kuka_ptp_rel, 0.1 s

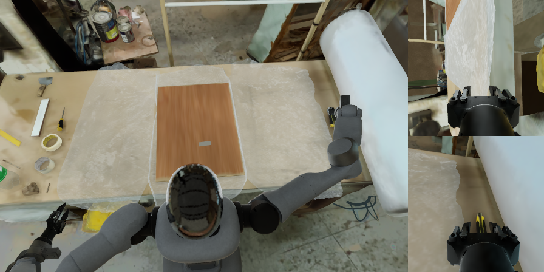R joints -130 -30 49 44 107 -22 -15, 603 -815 108, 61 -34 -72, -22 -94 26, 46. L joints 7 48 96 -95 33 -34 -47, 147 630 65, 89 -9 -45, -45 2 -89, 45. Camera -144 -11 1209, 49 -3 -87, -6 -100 0

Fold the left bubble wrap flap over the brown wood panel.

R: GRIP(44.7)
L: PTP_REL {A1 -5.31, A2 -1.23, A3 4.85, A4 3.64, A5 2.60, A6 0.65, A7 -5.33}
L: GRIP(44.8)
